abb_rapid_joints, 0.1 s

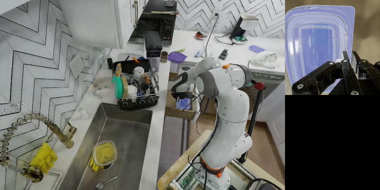R joints -19 20 -11 -129 9 149 15, 462 -269 -118, -1 2 -100, 78 62 0, 12. Camera 51 477 872, 50 -42 -76, -64 -76 0
MoveAbsJ [-18.8,20.5,-10.7,-129.1,9.4,149.0,14.5], vmax, fine, tool0;
g_MoveTo 12.0;

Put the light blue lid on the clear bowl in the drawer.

MoveAbsJ [-18.9,21.0,-10.6,-129.5,9.7,150.8,14.1], vmax, fine, tool0;
g_MoveTo 2.8;
